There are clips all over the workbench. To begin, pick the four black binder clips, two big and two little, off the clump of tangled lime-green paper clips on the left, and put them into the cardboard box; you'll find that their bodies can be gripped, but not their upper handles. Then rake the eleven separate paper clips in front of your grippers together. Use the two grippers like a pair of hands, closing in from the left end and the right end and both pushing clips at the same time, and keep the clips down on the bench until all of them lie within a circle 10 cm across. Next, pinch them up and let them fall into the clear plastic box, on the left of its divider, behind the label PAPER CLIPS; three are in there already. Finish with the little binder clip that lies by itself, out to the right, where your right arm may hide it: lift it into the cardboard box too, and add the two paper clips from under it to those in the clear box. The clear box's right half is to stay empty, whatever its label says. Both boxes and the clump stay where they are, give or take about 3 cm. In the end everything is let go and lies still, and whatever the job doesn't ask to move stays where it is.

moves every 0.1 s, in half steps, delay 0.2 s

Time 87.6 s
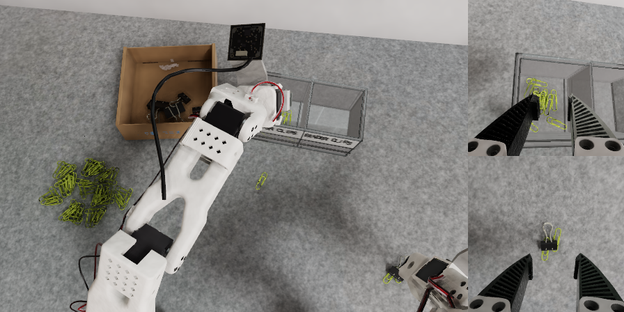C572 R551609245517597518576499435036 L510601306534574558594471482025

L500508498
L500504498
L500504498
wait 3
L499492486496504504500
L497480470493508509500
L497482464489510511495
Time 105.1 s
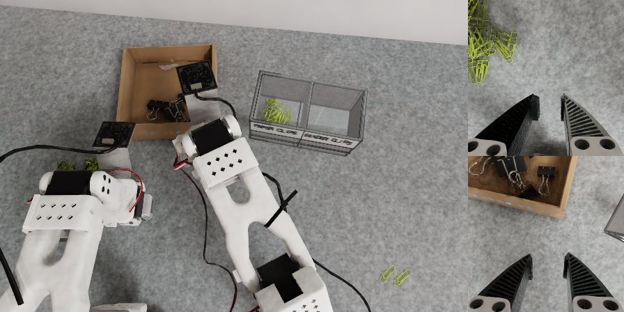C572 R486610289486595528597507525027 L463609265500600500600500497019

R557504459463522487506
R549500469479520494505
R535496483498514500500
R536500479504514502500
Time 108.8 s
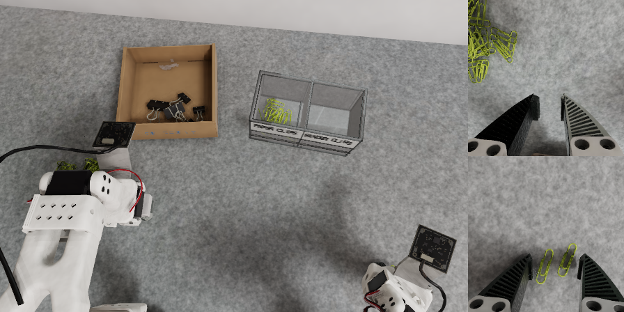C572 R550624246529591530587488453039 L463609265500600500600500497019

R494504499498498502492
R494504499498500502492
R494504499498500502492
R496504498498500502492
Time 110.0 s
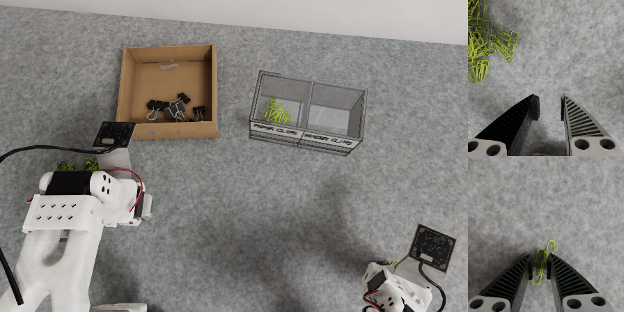C572 R550624246529591531587488453014 L463609265500600500600500497019

R500484500500500500500
R502466504
R507458505
R513454511507502491500
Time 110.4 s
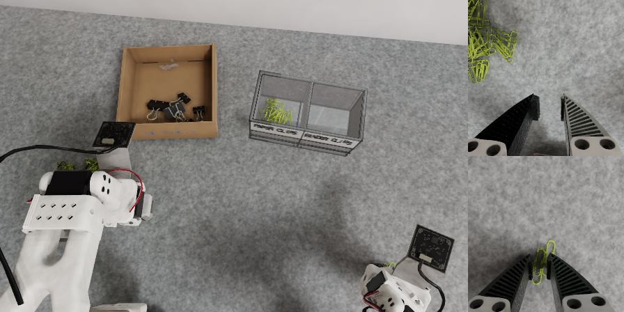C572 R548624245525593527588490454014 L463609265500600500600500497019

R515464513509502491500
R513478511509502491500
R511486509507500491500
R511486509507500493500
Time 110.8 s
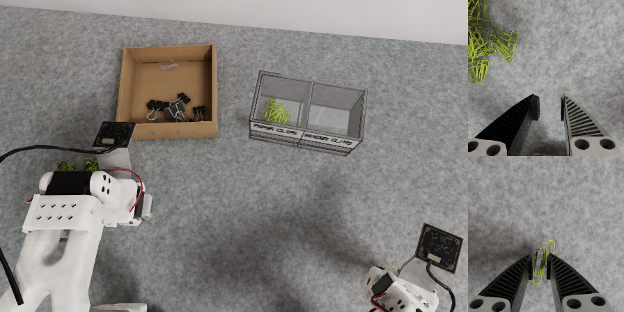C572 R547619244524594526588491454014 L463609265500600500600500497019

R511486509507502493500
R511488509505500493500
R509490507505500493500
R506494503
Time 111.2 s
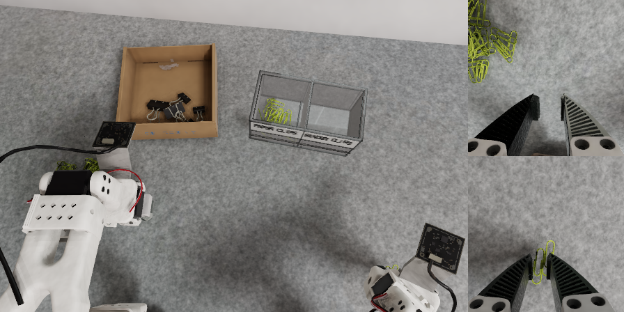C572 R548619245525593527588490454014 L463609265500600500600500497019

R504496502
hold
hold
R491486507502500502500
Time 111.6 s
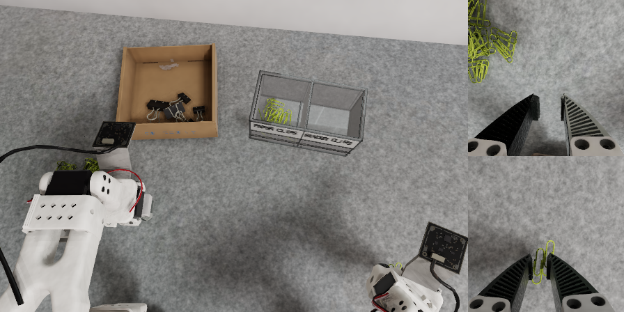C572 R548618245526592529588489454014 L463609265500600500600500497019

R481476514505500506500
R453460532509492511500
R430450544511484515500
R415460556510476517500
R407474558504472520500
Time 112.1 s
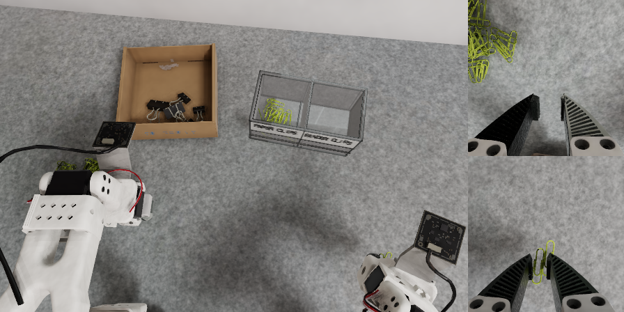C572 R544613248522592532589495454014 L463609265500600500600500497019

R405480559498468518500
R407480560495470514500
R421482559489476509500
R435486558484482505500
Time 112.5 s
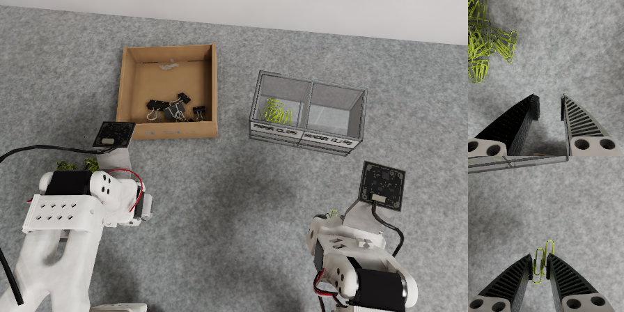C572 R523605263502592540596509475013 L463609265500600500600500497019

R454492550484490501500
R470494543482494500500
R489498537480500498500
R499500534482504498500
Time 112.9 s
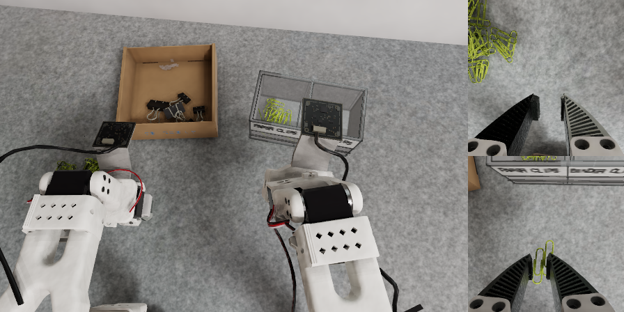C572 R512602274495595531598511485013 L463609265500600500600500497019

R504502524484506497500
R505502516488504499500
R508502517490504499500
R510504519490506499500
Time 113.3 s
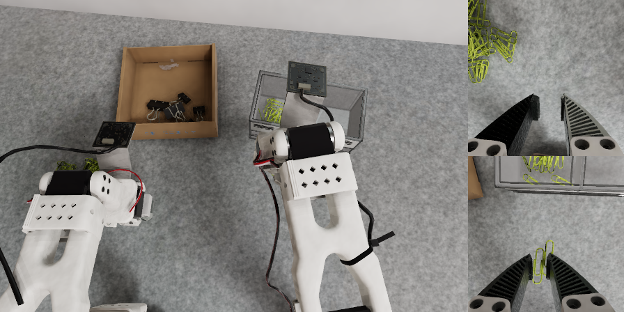C572 R510601280496598520598507484013 L463609265500600500600500497019

R508504543510506501500
R508502564530508503500
R507502578543506504500
R503502584549504504500
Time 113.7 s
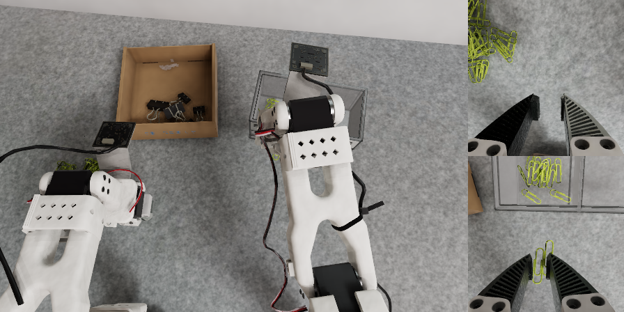C572 R511601287496597522598508481013 L463609265500600500600500497019

R500516570538502503500
R501528556526500502500
R503550532508500499500
R505562516
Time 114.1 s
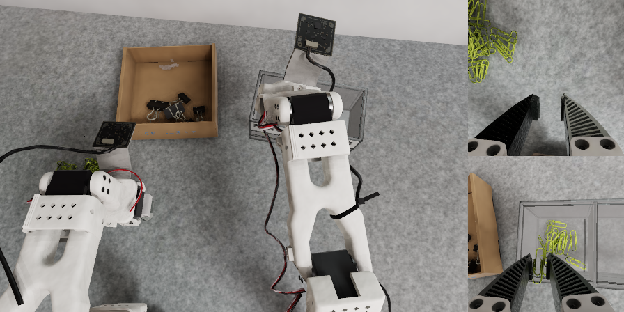C572 R510601301493586551597517483013 L463609265500600500600500497019

R505552512
R505546510498502500500
R505526508502502500514
R506508503502502500510
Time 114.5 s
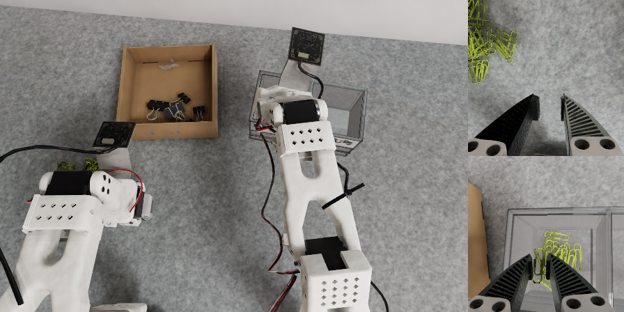C572 R510611307493584554597518483013 L463609265500600500600500497019

R506506499498500500507
R506506497
R506508497
R506508497
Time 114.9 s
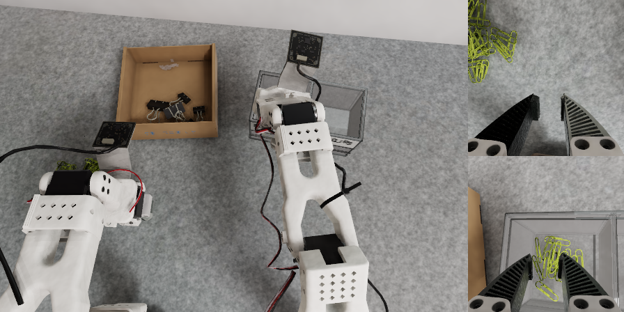C572 R510612308493583556597519484023 L463609265500600500600500497019

R504506498
R500504498
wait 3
R501484492
R501468484496500500500
R503440470
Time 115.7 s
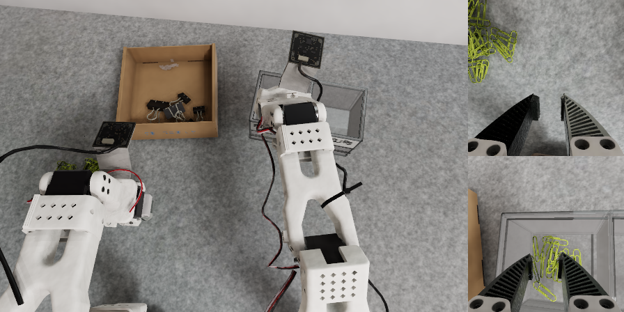C572 R510613307493583555597519483023 L463609265500600500600500497019

R505418463498500500500
R510442457494500499500
R512476457490500497500
R514496455486500497500
